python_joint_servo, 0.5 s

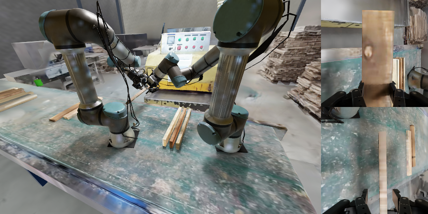R joints 127 -91 131 -169 -68 65, 274 200 209, 24 65 -72, 24 68 69, 50. L joints 85 -89 121 -108 -132 -160, 385 224 172, -24 -66 -72, -24 -67 70, 49. Camera -564 -2 571, 85 9 -51, 9 -100 -4
right.servo_j([2.224, -1.591, 2.287, -2.945, -1.193, 1.138])
right.gripper.move(0.050)
left.servo_j([1.479, -1.559, 2.106, -1.878, -2.311, -2.789])
left.gripper.move(0.049)

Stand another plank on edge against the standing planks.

right.servo_j([2.265, -1.428, 2.240, -3.098, -1.206, 1.181])
left.servo_j([1.470, -1.554, 2.108, -1.887, -2.326, -2.800])
left.gripper.move(0.008)
